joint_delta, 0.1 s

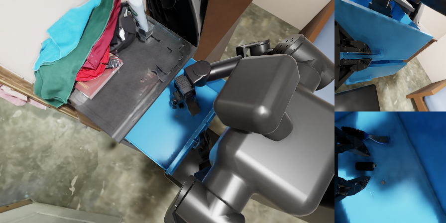R joints -18 -35 53 -104 60 -14 85, 279 -105 -192, 0 0 -100, 41 91 0, 62. L joints 3 49 -93 -132 -38 47 10, 78 -34 -139, 46 -62 -64, -81 -1 -58, 15. Camera 135 201 835, 16 -21 -96, -79 -61 0

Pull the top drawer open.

R500483483443474512546501 L500501499499502498496489
